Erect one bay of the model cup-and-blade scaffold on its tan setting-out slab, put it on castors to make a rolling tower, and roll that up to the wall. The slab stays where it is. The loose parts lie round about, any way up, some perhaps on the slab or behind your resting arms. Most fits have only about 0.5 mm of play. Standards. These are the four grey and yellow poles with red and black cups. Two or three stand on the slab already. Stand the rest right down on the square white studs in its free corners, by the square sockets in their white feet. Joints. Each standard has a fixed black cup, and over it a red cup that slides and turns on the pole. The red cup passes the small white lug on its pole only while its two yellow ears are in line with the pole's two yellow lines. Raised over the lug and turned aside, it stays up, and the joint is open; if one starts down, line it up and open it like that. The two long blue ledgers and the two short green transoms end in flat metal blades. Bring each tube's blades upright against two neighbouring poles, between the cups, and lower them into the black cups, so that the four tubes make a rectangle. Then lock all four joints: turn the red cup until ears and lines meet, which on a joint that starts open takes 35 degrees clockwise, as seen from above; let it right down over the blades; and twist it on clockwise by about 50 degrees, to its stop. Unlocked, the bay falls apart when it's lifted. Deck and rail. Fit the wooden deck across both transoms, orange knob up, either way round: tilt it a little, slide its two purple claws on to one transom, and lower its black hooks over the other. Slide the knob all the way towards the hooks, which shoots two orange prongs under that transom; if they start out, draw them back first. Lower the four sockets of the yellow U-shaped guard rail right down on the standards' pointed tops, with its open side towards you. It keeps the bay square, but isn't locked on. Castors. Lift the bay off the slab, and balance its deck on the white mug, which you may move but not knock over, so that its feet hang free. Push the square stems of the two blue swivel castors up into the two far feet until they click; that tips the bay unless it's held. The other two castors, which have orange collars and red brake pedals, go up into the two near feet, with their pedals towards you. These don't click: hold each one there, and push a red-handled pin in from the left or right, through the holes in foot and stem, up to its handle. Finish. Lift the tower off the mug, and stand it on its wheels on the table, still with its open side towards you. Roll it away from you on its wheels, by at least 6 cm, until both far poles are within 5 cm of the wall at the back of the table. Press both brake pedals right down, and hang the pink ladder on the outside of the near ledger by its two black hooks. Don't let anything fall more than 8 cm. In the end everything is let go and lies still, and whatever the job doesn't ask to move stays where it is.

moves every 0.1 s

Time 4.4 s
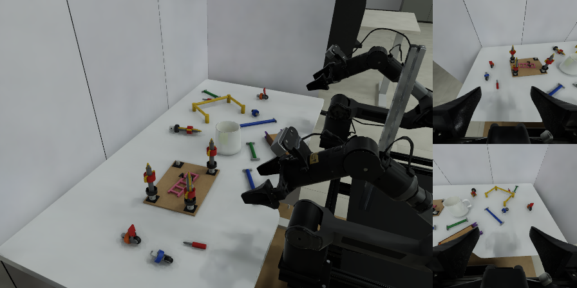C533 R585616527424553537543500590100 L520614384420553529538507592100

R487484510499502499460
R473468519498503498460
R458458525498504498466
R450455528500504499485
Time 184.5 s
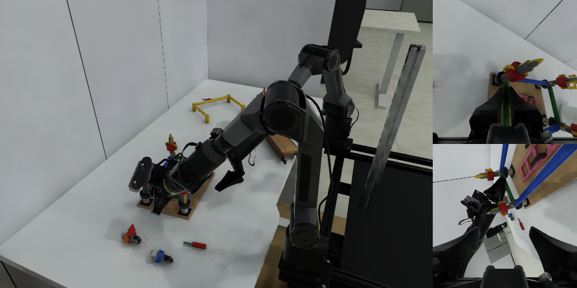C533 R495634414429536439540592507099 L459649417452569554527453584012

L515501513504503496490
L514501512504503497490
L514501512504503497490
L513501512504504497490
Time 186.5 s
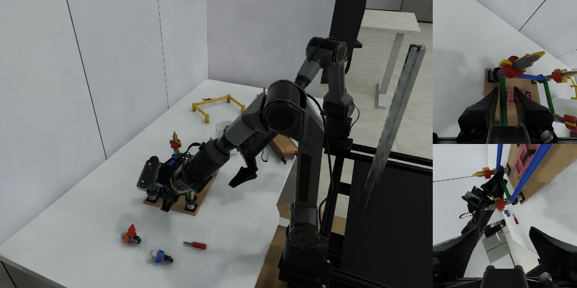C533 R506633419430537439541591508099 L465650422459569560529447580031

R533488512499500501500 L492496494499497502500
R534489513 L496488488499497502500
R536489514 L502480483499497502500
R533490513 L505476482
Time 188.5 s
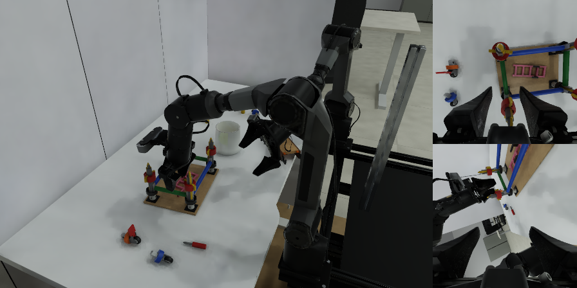C533 R521629424429536439540591507099 L475639416487599510541496591055

L509499497493501500500
L506499497497500501500
L505499497
L506499497
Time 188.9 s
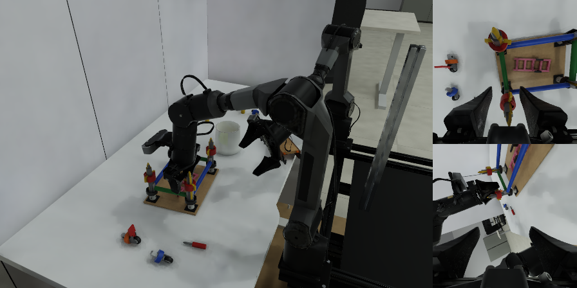C533 R521629424429536439540591507099 L478641415489599505542500591055

L506497498
L505497498501500503500
L504497499501500503500
L500496500501499504500
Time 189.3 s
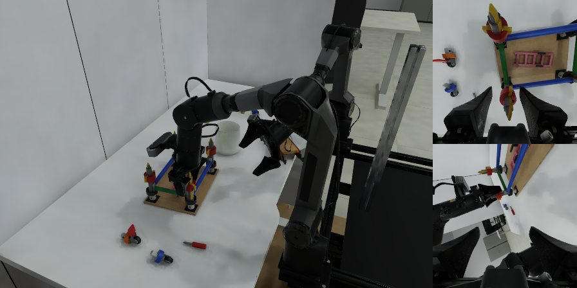C533 R521629424429536439540591507099 L481641413490599504543501590055

L498495502502499504500
L496494503502499504500
L495494503502500504500
L495495503502500504500
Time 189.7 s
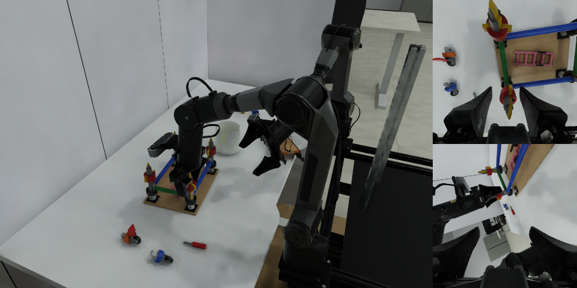C533 R521629424429536439540591507099 L481642413490599504542501591055

L495494503502500504500
L496496502501500503500
L498497501
hold
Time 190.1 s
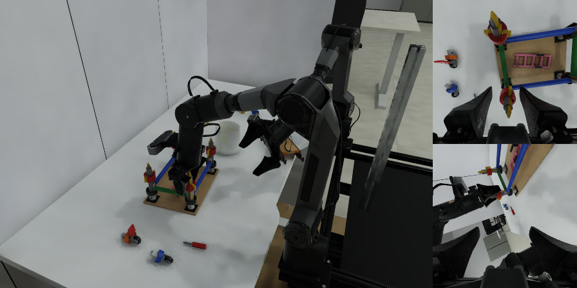C533 R521629424429536439540591507099 L480640414487599505543501591055

hold
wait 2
L501500500500506500500
L503500500500512500500
L505500499500517500500
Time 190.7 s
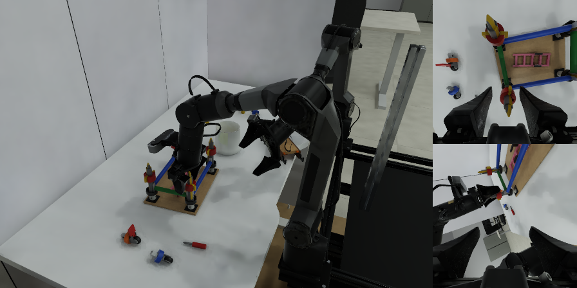C533 R521629424429536439540591507099 L481640414486599505549502587055

L507501498500519499500
L508502499500519498500
L508502499501518498500
L507502499501512498500
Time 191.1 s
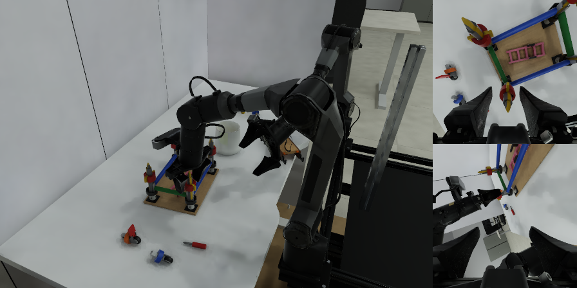C533 R521629424429536439540591507099 L482640413488599508567502575055

L505502499501506498500
L504502500
L503502500
L503502500
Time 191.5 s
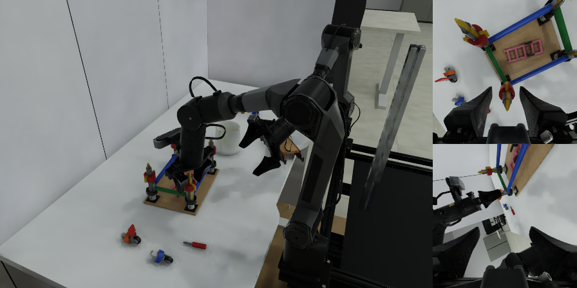C533 R521629424429536439540591507099 L482640413488599509569502572055

L503502500
L503501500
L502501499
hold
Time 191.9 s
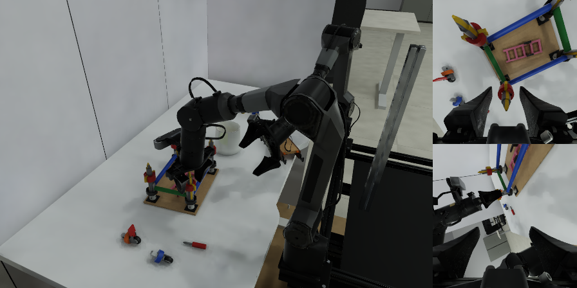C533 R521629424429536439540591507099 L483640414489599510569500573055

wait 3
L501500500
L501499501499499499500
L500499501500499499495
L500499501500499499495
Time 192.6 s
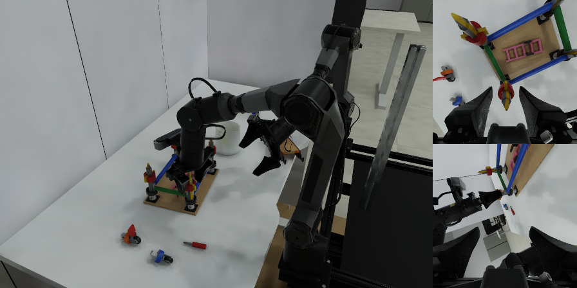C533 R521629424429536439540591507099 L483640413490599509569500573052

L498499501500499500492
L498499501500499500492
L498499501500499501492
L498499501500499501492
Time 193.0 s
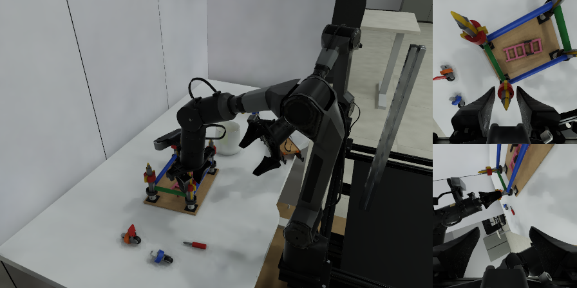C533 R521629424429536439540591507099 L483640413490599509568500573042

L498499501500500501492
L498499501500500500492
L499500501500500500492
L499500500500500500492
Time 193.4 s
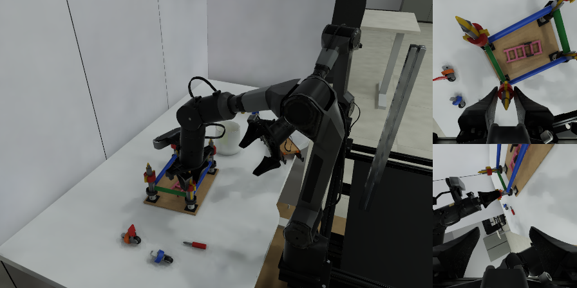C533 R521629424429536439540591507099 L483640414489599510568500574031

L500501500500500500492
L500501500499500500495
L500501500499500500495
L500501499499507500506
